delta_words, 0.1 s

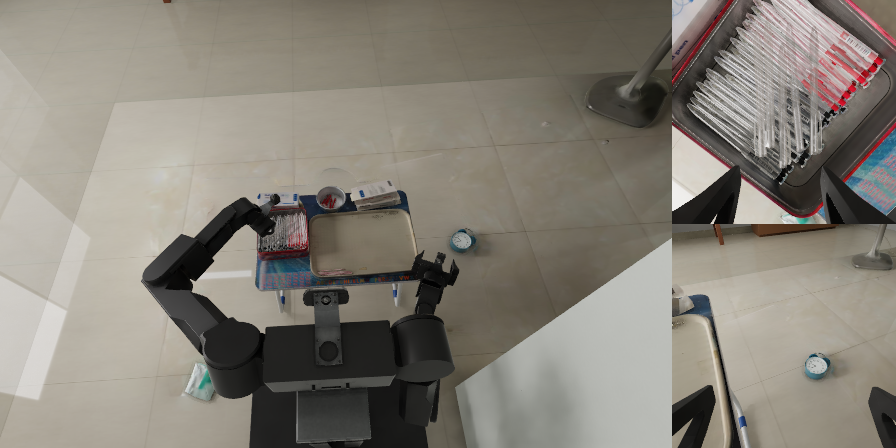R 321 1207 598, 34 30 89, 93 0 -36, 99. L -273 1177 712, 21 96 20, 69 0 -72, 51. Camera 1294, -2 85 52, 100 2 0

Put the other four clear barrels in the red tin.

R right 0 L right 2 up 5 away 2 tipaway 0 open 1
